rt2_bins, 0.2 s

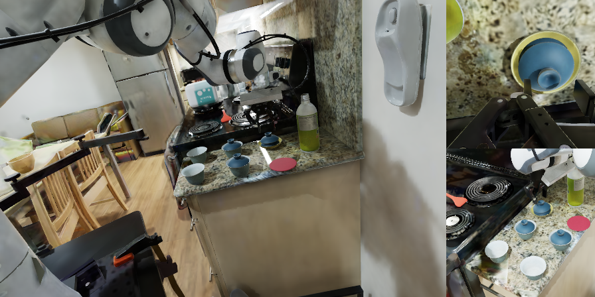R 727 318 77, 9 9 -99, -77 64 -1, 50. Camera 229 -386 393, 36 85 -38, 85 -47 -23

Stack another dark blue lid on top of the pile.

0 105 146 147 128 128 128 111
